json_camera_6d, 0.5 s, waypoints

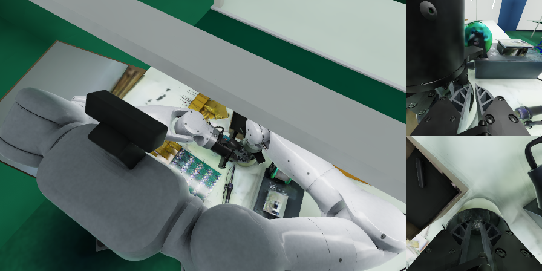R 165 62 840, -4 36 93, 37 87 -33, 12. L 155 92 797, 82 48 31, -35 85 -39, 7. Camera 820, 0 -42 -91
{"right": {"position": [0.165, 0.062, 0.840], "rotation": [0.929, -0.332, 0.167, 0.369, 0.870, -0.327], "gripper": 0.012}, "left": {"position": [0.155, 0.092, 0.797], "rotation": [0.453, -0.211, -0.866, -0.351, 0.851, -0.390], "gripper": 0.007}}

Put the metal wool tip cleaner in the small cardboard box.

{"right": {"position": [0.164, 0.054, 0.819], "rotation": [0.929, -0.331, 0.167, 0.369, 0.871, -0.326], "gripper": 0.000}, "left": {"position": [0.155, 0.092, 0.797], "rotation": [0.453, -0.211, -0.866, -0.352, 0.851, -0.391], "gripper": 0.000}}
